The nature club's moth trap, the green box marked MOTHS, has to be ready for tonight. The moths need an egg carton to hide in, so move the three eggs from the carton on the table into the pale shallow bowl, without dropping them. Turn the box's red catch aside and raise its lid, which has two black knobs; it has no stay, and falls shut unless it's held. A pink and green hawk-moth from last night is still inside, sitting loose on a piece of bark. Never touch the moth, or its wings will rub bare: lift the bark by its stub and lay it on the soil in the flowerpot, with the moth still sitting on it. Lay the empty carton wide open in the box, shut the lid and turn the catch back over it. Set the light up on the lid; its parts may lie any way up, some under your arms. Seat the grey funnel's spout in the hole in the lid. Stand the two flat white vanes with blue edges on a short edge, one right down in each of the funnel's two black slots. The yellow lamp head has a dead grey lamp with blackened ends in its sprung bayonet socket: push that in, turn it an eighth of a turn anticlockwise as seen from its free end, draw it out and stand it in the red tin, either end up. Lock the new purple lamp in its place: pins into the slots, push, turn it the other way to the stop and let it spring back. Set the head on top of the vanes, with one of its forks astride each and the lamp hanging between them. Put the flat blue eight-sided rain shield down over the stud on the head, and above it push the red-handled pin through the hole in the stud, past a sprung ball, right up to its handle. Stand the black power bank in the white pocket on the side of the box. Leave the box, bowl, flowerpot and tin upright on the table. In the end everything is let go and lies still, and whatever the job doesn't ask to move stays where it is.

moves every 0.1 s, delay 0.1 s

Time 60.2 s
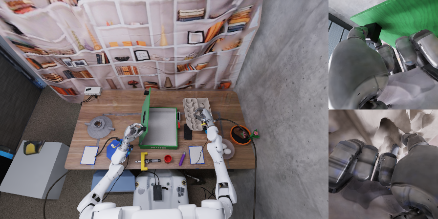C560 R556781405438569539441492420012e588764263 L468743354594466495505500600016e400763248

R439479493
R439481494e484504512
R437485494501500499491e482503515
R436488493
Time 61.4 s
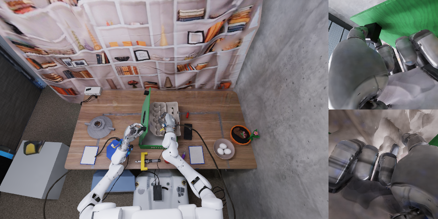C560 R490783392448575542435498424012e554770272 L468743354594466495505500600016e400763248

R476543489498501495491
R487542493498500498491e482506482
R498539497e488506483
R501540498
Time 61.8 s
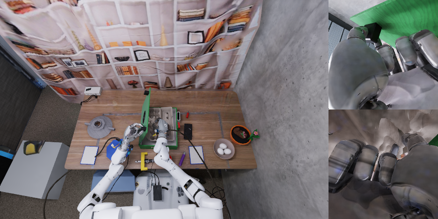C560 R483798389452577541435499424011e546772267 L468743354594466495505500600016e400763248

R503535499
R502530500
R501520500
R501513500
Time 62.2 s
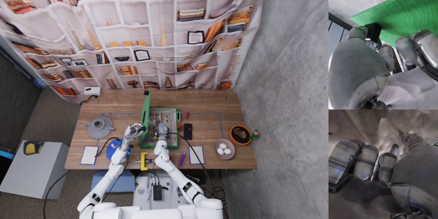C560 R483810388452578540435499424011e545773264 L468743354594466495505500600015e400763248

R501508500
R500507500
R501504500
R500502500
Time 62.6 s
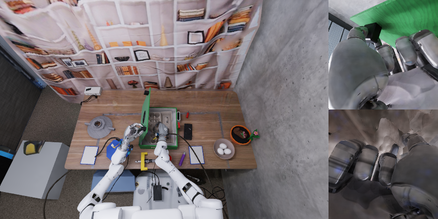C560 R483812389452578541435499424011e545773263 L468743354594466495505500600015e400763248

R501502499500500500526
R501502499500500500526
R501502499499500500516
hold
